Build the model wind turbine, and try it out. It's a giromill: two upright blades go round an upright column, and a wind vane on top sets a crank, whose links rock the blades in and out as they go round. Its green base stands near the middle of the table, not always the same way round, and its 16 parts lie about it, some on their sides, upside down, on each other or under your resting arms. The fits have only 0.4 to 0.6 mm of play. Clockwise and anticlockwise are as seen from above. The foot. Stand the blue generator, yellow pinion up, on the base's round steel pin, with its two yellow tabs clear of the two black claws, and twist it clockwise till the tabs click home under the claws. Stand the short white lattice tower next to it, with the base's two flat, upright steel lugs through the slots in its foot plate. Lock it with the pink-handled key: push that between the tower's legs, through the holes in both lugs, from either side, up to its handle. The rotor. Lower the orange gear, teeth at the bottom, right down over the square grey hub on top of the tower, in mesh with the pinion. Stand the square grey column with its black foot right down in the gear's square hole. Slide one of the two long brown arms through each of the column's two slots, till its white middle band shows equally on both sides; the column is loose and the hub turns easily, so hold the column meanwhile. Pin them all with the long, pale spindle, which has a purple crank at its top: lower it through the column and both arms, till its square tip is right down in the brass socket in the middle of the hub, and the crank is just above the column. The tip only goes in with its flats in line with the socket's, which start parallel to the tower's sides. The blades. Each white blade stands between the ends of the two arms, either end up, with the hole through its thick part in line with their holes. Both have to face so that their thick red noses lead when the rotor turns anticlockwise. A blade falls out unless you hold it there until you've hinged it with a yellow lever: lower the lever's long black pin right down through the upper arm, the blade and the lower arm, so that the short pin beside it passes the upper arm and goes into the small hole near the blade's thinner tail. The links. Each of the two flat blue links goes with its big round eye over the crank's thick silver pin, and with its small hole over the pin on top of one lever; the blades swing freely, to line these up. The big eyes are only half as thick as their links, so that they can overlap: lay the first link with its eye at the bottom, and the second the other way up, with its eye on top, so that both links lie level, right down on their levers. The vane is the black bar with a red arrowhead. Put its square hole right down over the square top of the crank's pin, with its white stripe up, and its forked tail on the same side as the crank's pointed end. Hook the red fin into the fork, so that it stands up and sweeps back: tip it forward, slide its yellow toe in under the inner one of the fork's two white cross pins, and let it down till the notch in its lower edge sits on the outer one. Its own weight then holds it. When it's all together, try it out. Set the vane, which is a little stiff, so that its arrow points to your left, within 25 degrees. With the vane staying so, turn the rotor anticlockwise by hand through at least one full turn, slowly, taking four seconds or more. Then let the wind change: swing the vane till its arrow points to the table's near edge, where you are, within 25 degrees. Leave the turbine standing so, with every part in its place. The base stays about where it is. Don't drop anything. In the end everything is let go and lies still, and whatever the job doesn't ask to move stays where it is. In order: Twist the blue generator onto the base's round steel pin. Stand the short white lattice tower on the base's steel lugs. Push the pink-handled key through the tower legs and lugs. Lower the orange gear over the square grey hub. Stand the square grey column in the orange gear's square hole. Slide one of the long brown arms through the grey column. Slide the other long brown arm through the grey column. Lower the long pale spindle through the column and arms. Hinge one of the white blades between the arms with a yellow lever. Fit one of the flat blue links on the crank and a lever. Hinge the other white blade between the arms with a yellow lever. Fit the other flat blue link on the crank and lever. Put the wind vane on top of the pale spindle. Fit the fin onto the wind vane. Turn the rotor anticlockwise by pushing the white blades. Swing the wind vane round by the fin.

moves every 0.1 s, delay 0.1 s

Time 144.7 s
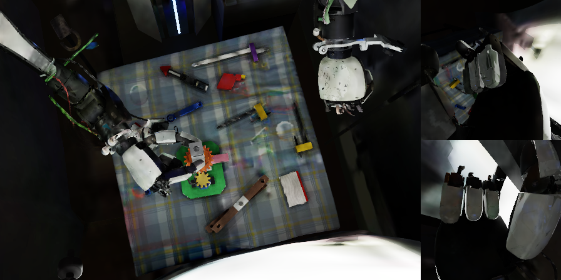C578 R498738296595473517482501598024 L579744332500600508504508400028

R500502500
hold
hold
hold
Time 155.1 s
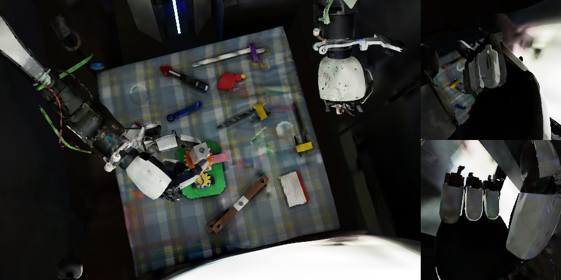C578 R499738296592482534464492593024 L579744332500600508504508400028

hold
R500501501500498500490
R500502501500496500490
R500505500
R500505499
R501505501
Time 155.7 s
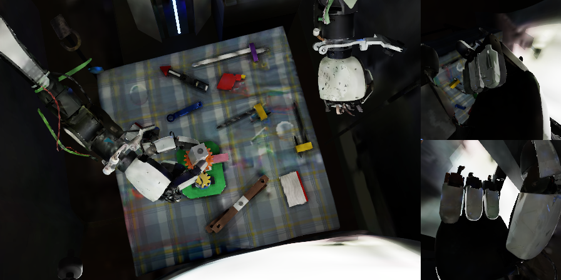C578 R498738295592482536462493592024 L579744332500600508504508400028

R501504502
R501504501
R502503500
R503503500
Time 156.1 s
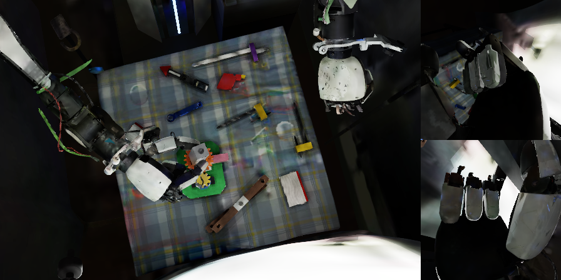C578 R498740295591482536462493592024 L579744332500600508504508400028

R503502500
R503502500
R503503500
R503503501
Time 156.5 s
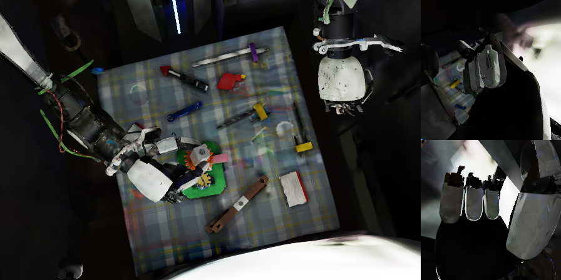C578 R499740295591482536462493592024 L579744332500600508504508400028

R503503501
R502503501
R502503501
R500500500500500500490
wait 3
R499501501499500499490
R498501501499499497490
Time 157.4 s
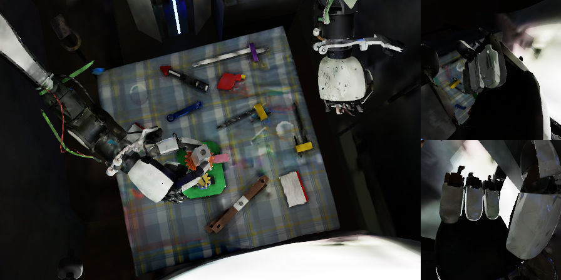C578 R499740295591481536462494592024 L579744332500600508504508400028

R497501501499499496490
R497502501498499496490
R497502501498500496490
R497503501499500497490
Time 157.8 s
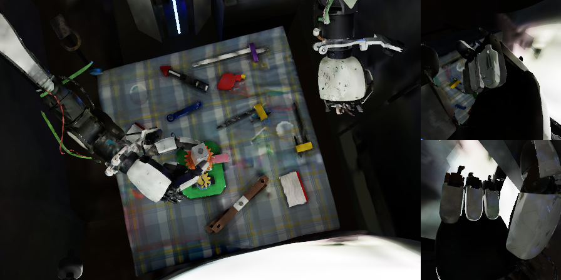C578 R499739295590477538461497592024 L579744332500600508504508400028

R497503501499499497490
R497503501
R498503501499499497490
R498504501
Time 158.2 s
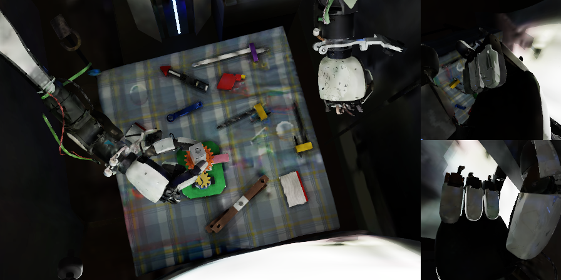C578 R498740295588474539460501592024 L579744332500600508504508400028

R498506501
R499507501
R500507502
R499508502
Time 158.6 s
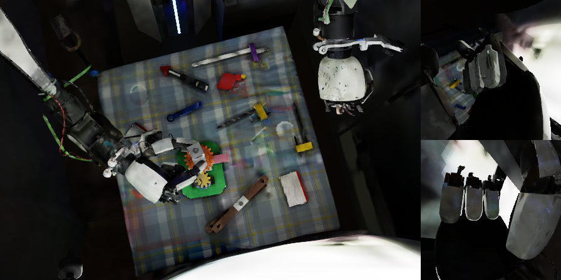C578 R498739295588471539460502592024 L579744332500600508504508400028

R499509502
R500510502
R500510502
R499510502
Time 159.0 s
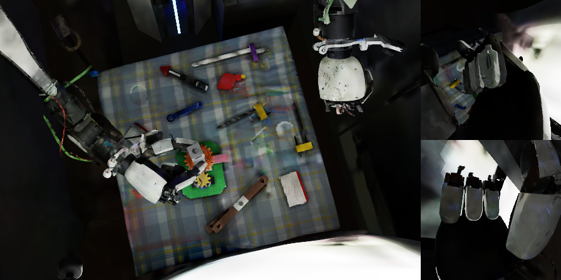C578 R498739295587470539460503592024 L579744332500600508504508400028

R499510503
R499510503
R499510503
R500510503
R500509503
R500509503
R500508502500505502490
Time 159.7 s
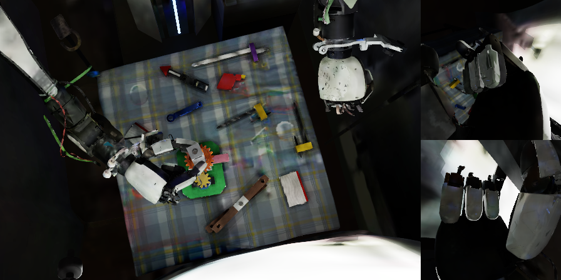C578 R498739295587470539460503592024 L579744332500600508504508400028

R499506502500509502490
R499506504502511502490
R498506504503511502490
R498506504504511501490
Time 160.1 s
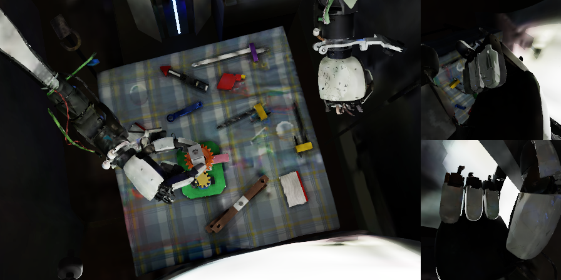C578 R498739294592471526475506597024 L579744332500600508504508400028

R499506504503511501490
R499506504503511501490
R499506504504511501490
R499506504504511500490
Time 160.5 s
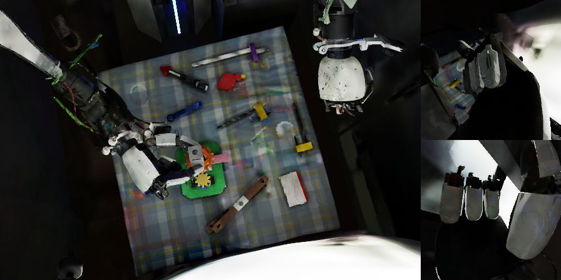C578 R497739294595471510491505599024 L579744332500600508504508400028

R500506505503511500490
R500506505503511500490
R501506504504511500490
R501506504504511500490
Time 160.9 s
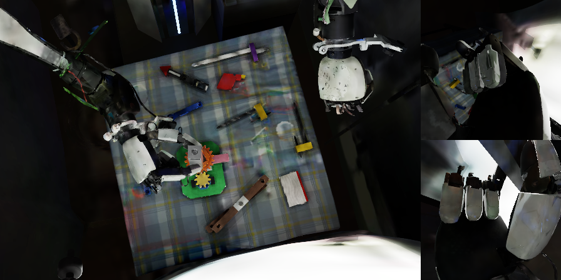C578 R497739294596471495507505600024 L579744332500600508504508400028

R501506504503512500490
R501506504503507500490
R502506504504502499490
R501506503504500500490
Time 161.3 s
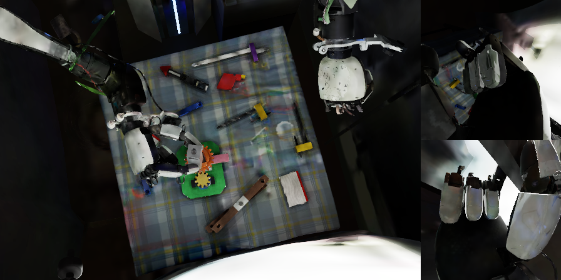C578 R497739294595471486517506598024 L579744332500600508504508400028

R501506503504500500490
R501506503503500500490
R502506503503500500490
R502506503503500500490
R501506503504500500490
R501503503504500500490
R501499503503500500490
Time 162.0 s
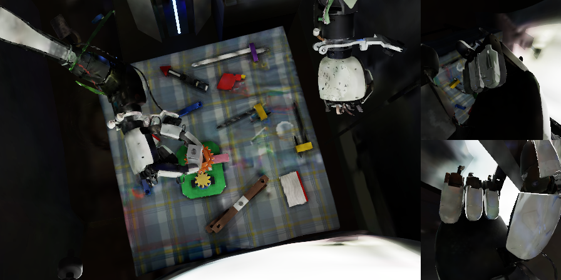C578 R497739294595471485517505598024 L579744332500600508504508400028

R502498504503497500490
R503498505503494499490
R503498506502492499490
R502497505501492500490
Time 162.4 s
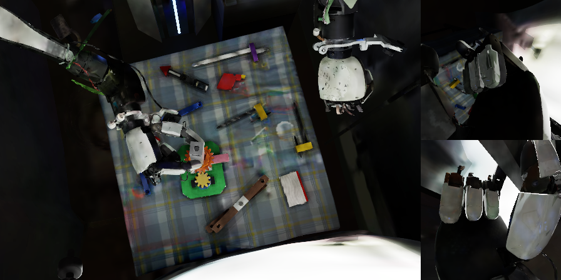C578 R499740297596472493508503600024 L579744332500600508504508400028

R499497501501496500490
R498498498
R498497497
R498497497
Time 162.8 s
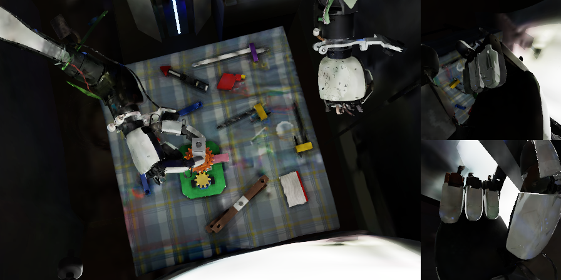C578 R499740298596473497504502600024 L579744332500600508504508400028

R498497498
R498497498
R498497498
R499498498
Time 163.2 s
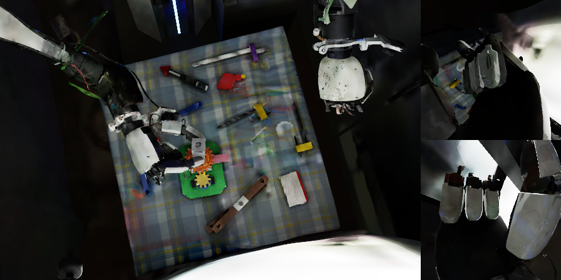C578 R499740298596473496504502600024 L579744332500600508504508400028

R500498499
R500498499
R500498499
hold
R500495500
R500492500
R499493499500505500490
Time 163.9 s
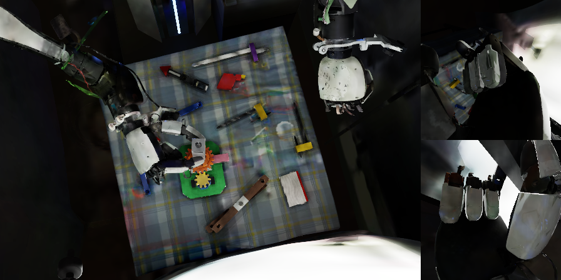C578 R499740299596473496504501600024 L579744332500600508504508400028

R497495498500510500490
R497495497500513498490
R498495497500513498490
R499495498500513498490
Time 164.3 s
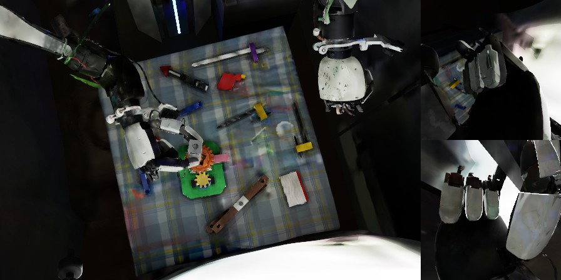C578 R496740297595476481519500598024 L579744332500600508504508400028

R500495499499513497490
R499495498499513497490
R499494498499513498490
R501494499499508498490
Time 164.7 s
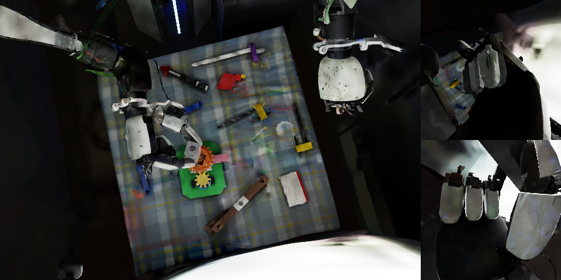C578 R495740296590475465536500593024 L579744332500600508504508400028

R502495500499503498490
R501496500
R500495499
R499495498
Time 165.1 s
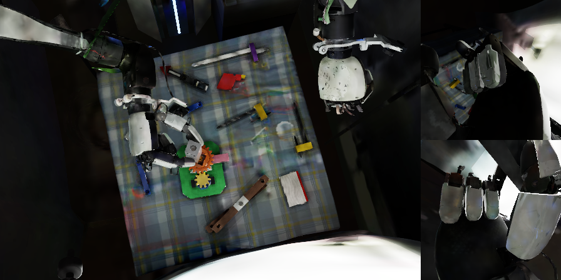C578 R496740297590475463537499593024 L579744332500600508504508400028

R499495498
R500496498
R500497499
hold
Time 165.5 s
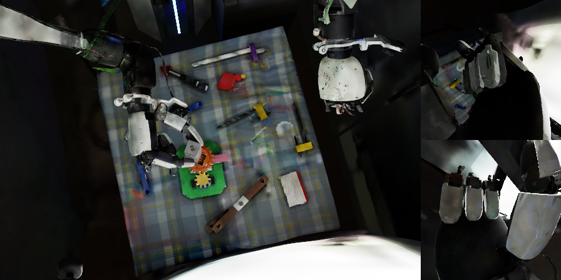C578 R496738296589474463538499592024 L579744332500600508504508400028

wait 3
R502500500
R504501500499500499490
R505501500
R507502500500501499490
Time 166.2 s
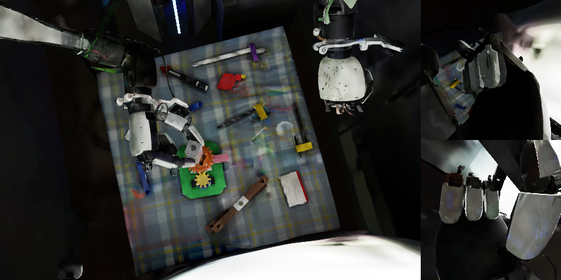C578 R497738296589472463538500592024 L579744332500600508504508400028

R504502500
R502501500
hold
hold
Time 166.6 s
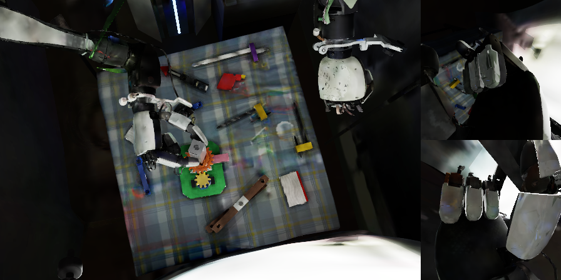C578 R498738297588472463539499592024 L579744332500600508504508400028

hold
R499502499
R499502499
R499502499
R500503500
R500504500
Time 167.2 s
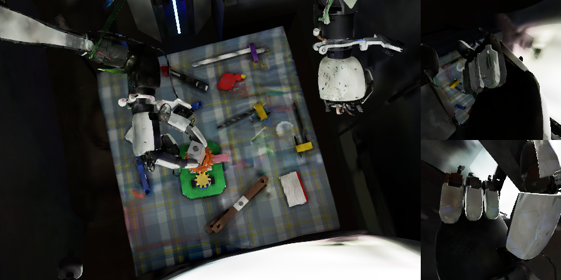C578 R498739296588472462539500592024 L579744332500600508504508400028

R500505501
R500505501
R501505501
R501505501
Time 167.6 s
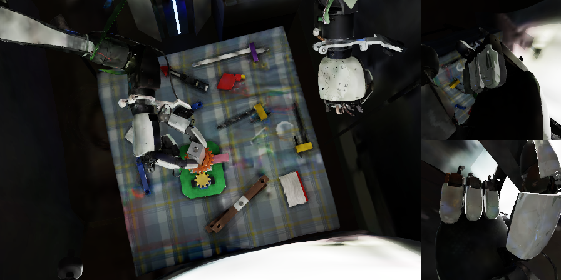C578 R498740296588472462539500592024 L579744332500600508504508400028

R500505501
R500505501
R500505501
R500506501
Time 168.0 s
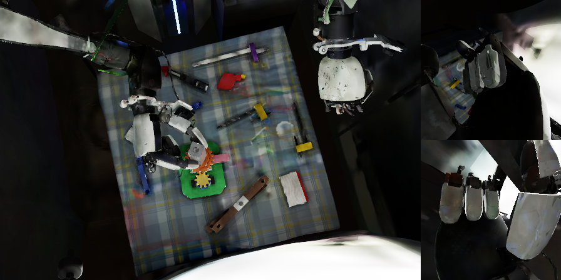C578 R498740296588470462539500592024 L579744332500600508504508400028

R500507501
R500507501
R500508501
R500509501
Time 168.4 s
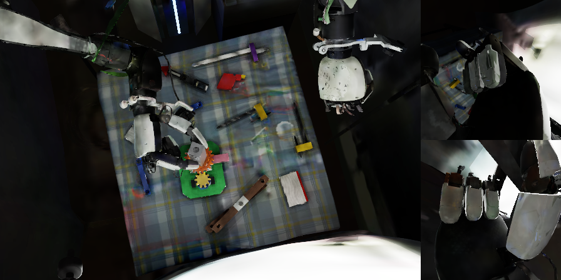C578 R498740295587469463539501592024 L579744332500600508504508400028

R500510502
R500511502
R499512502
R499512502
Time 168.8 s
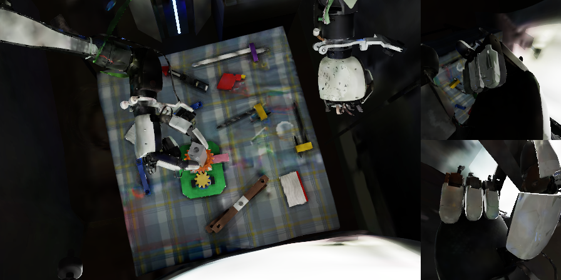C578 R498740295587468463540502592024 L579744332500600508504508400028

R499511503502499502490
R500500500500500500490
hold
hold
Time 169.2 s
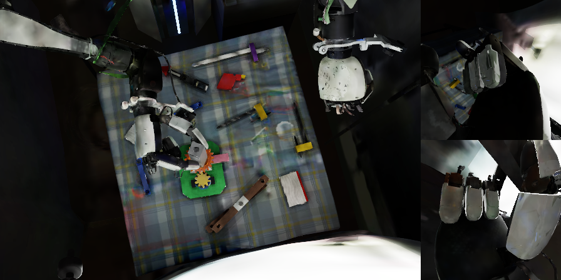C578 R498740295587467464539502592024 L579744332500600508504508400029

R500503501
R499504502500500501490
R499504503
R500503503498500500490
R500504504498500500490
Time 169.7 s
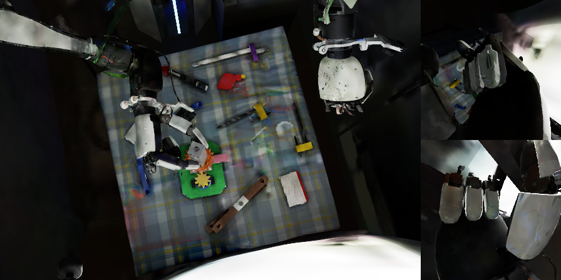C578 R498740295587467464540503592024 L579744332500600508504508400029

R500504504498500501490
R500504504498500501490
R500505504
R500505503
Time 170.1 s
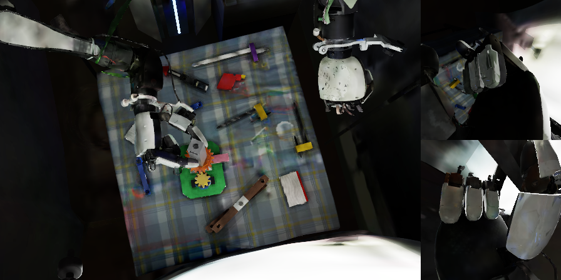C578 R498740296587466464540507591024 L579744332500600508504508400029

R500505503
R500506504
R500506504502499501490
R500506504
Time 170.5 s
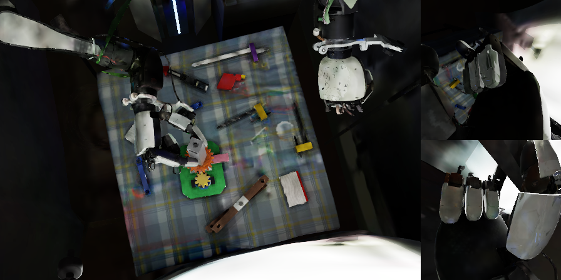C578 R498740297587465464540507591024 L579744332500600508504508400029

R500507504
R499507505
R500507504
R500507503
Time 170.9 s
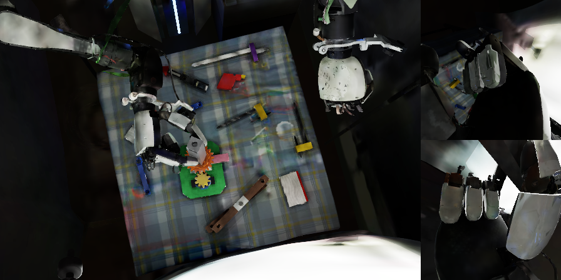C578 R498740297587465464540507591024 L579744332500600508504508400029

R500507503
R500507503
R500507503
R500506503
R500506502
R500506502
R501505502
R500500500
R500495499
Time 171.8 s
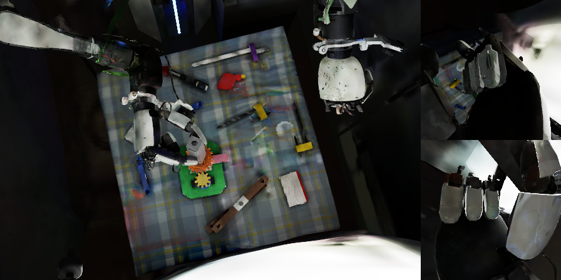C578 R498740298587465465540507591024 L579744332500600508504508400029

R500492498502498501490
R500490498502497500490
R500491497503494501490
R500491496505491502490
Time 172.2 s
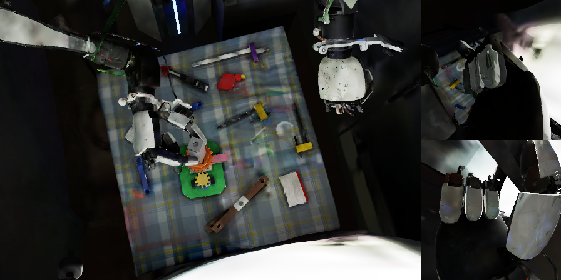C578 R498740298590470467535504594024 L579744332500600508504508400029

R500490495506489502490
R499490495506488502490
R499489494507491503490
R500489493508495504490
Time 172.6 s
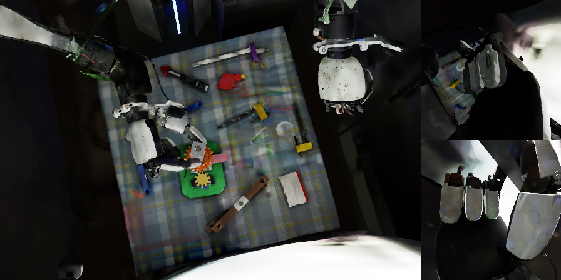C578 R498740297595479478521494598024 L579744332500600508504508400029

R502489492509498505490
R502488490510500505490
R501490492506501502490
R501493493
